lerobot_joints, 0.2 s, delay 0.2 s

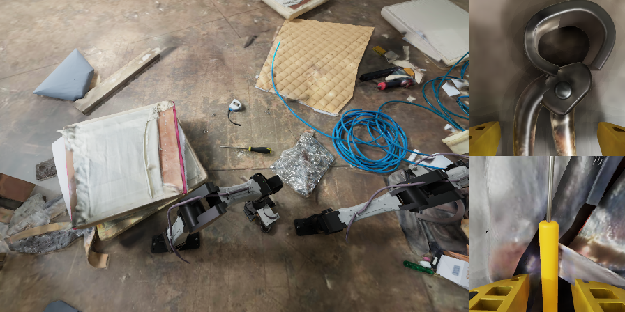R joints -78 132 112 -64 2 -84, 95 -777 50, 1 -13 -99, 11 -99 13, 30. L joints -69 118 80 -51 23 86, 76 -64 14, -36 -14 -92, -42 91 2, 70. Camera -43 80 902, 42 -6 -90, -11 -99 1
{"right_j1.pos": -78.1, "right_j2.pos": 131.7, "right_j3.pos": 112.4, "right_j4.pos": -63.6, "right_j5.pos": 1.5, "right_j6.pos": -84.5, "right_grip.pos": 32, "left_j1.pos": -68.9, "left_j2.pos": 118.2, "left_j3.pos": 79.6, "left_j4.pos": -51.3, "left_j5.pos": 23.3, "left_j6.pos": 86.1, "left_grip.pos": 74}

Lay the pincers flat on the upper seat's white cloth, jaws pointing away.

{"right_j1.pos": -78.0, "right_j2.pos": 131.9, "right_j3.pos": 112.2, "right_j4.pos": -63.6, "right_j5.pos": 0.8, "right_j6.pos": -84.3, "right_grip.pos": 31, "left_j1.pos": -68.9, "left_j2.pos": 118.3, "left_j3.pos": 79.8, "left_j4.pos": -51.3, "left_j5.pos": 23.3, "left_j6.pos": 86.1, "left_grip.pos": 73}
